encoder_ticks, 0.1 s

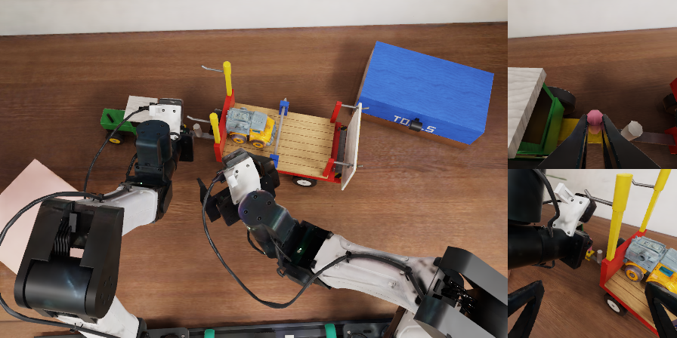R joints 55 90 39 29 23 8, 304 68 170, 81 48 -34, 51 -86 0, 99. L joints -11 103 40 34 -4 -1, 448 175 86, 86 -10 -50, -11 -99 0, 13. Camera 23 28 898, 36 -2 -93, -4 -100 0
2679,3068,2492,2382,2312,2139,99,1921,3222,2500,2435,2008,2031,13

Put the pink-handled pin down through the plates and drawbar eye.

2679,3068,2492,2382,2312,2139,99,1922,3226,2499,2438,2009,2030,6
